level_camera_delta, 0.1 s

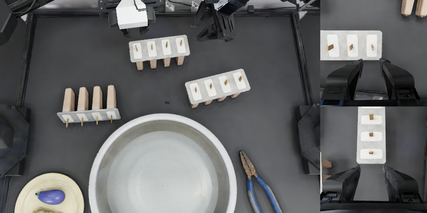R 89 645 413, -62 78 -8, -13 0 99, 37. L -69 637 402, 3 97 -25, -99 -1 -14, 27. Camera 795, -1 95 30, 100 1 0

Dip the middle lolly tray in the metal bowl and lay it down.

R498500500500500500499 L500500500500500500501
